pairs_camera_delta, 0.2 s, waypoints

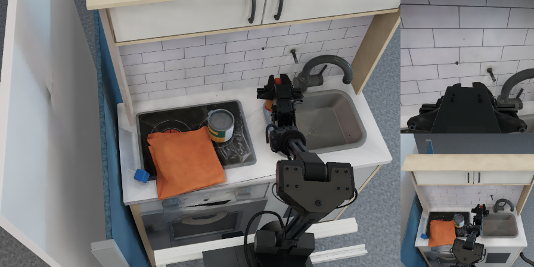R 171 -117 935, -1 -76 65, 100 -2 -1, 16. Camera 886, 0 -51 -86

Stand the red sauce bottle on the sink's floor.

position x=+65 y=+17 z=+30 rotation rx=-1.1 ry=+3.9 rz=+7.2 grip=-7
